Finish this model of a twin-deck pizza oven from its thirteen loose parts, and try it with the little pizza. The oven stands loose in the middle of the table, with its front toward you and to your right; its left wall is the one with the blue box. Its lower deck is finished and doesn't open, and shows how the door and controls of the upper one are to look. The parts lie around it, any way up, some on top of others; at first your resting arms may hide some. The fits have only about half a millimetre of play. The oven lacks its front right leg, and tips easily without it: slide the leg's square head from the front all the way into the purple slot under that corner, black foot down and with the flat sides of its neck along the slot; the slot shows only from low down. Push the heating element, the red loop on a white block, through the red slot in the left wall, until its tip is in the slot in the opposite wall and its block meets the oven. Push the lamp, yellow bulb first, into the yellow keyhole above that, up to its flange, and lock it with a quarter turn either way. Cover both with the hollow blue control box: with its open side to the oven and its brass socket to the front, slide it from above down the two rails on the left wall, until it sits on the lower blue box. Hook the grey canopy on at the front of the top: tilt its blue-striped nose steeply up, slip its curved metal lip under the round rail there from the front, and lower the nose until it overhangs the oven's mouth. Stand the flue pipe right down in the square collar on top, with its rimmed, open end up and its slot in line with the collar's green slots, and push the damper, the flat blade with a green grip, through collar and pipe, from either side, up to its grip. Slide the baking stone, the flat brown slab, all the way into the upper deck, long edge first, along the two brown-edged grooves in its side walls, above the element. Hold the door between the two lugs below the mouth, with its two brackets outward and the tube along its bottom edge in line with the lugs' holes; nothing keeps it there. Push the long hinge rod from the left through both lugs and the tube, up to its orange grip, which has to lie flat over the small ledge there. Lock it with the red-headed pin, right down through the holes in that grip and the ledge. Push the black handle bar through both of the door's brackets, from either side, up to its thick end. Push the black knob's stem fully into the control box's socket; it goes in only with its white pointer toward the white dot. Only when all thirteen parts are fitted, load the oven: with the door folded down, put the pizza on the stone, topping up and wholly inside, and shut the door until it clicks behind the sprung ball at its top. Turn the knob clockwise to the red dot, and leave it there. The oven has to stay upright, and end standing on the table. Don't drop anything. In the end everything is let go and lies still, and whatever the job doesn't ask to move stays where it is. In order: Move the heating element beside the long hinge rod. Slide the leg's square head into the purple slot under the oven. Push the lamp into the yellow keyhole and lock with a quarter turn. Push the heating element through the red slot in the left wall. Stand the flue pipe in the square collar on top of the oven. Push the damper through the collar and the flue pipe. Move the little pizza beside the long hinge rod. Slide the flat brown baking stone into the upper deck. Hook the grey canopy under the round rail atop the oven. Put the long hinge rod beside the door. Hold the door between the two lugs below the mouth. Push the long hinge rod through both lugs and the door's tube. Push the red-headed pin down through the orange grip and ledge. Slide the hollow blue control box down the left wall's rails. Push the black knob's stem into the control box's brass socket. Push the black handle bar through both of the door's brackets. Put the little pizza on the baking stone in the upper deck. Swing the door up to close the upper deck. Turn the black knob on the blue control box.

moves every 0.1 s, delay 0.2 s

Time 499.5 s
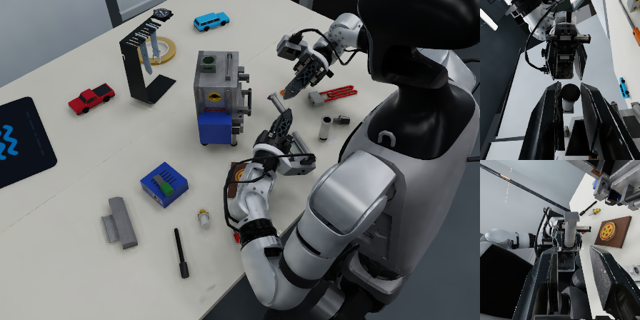C552 R528646405440505420469590529030e586626419 L530649396537488592467591525017e517652309

L503498501
L502499501
hold
hold
hold
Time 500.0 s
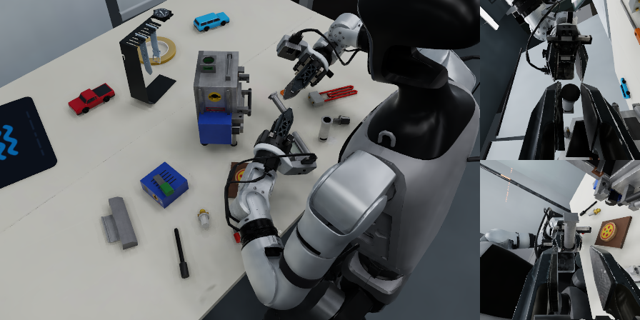C552 R527646404440505420469590529030e586626419 L531648396538487592467591526017e517652309

hold
R496500494500501501500
R493500489
R491497485499501502500
R491496486
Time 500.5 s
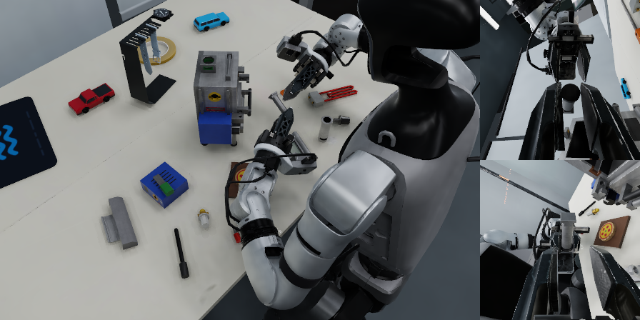C552 R527647403439506421470590530030e587626419 L531648396537487592467591526017e518652309

R493497488
R493497490
R494498491
R496498493
R496498493
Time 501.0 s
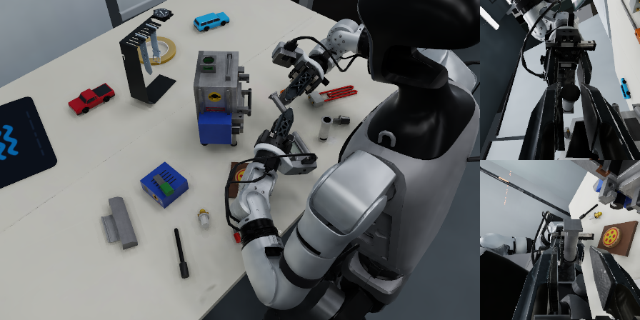C552 R524646399438505422469590530030e587628418 L531648396537487592467591526017e518652309

R496499492
R497498494499499501495
R498498496499499501495
R499498497
R499498498
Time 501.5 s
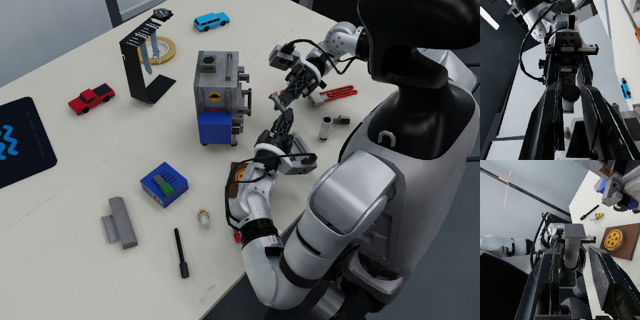C552 R522647397438504422469590530026e586629417 L531648396537487592467591526017e518652309

R499498498
R500498498
R500498499500500500474
R500498499500500500474
R500499499499500500488
R500500499499500500488
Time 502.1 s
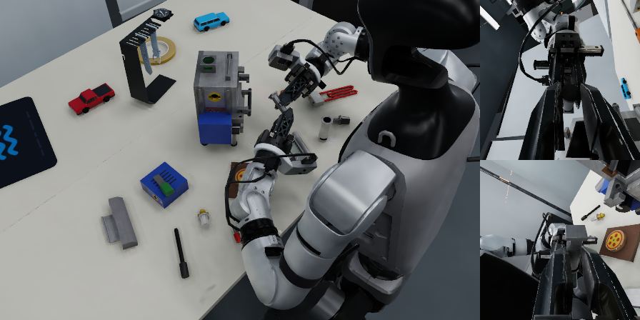C552 R522646397438504421468590529013e586629417 L531648396537487592468591526017e518652309

R500500499499500500488
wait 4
L500500500500500500514
L500500500500500500511
L500500500500500500508
hold
hold
